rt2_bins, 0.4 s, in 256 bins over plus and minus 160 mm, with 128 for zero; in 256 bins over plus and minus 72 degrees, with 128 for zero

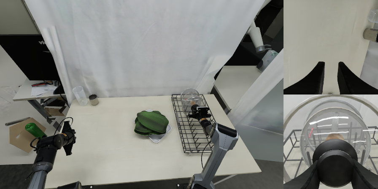R 517 -465 113, 96 1 -28, 1 -100 0, 40. L 243 346 237, 57 11 -81, 80 14 58, 19. Camera -98 -7 913, 70 -3 -72, -2 -100 3

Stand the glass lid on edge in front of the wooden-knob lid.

0 128 128 127 128 128 128 97 128 128 128 128 128 128 207
